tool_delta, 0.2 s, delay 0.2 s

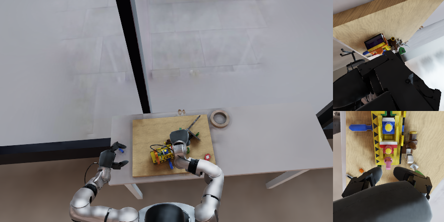R 38 1047 404, 13 99 4, -33 1 94, 21, tips -11 62 126, -11 91 123, -47 34 57. L -221 1019 343, 87 39 30, -12 -41 90, 54, tips 30 45 122, 32 108 127, 51 33 44. Camera 1173, -2 87 49, 100 2 0

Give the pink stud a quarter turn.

R498499503500484501498t500500500i500499500 L500500500500500500506t500500500i500500500
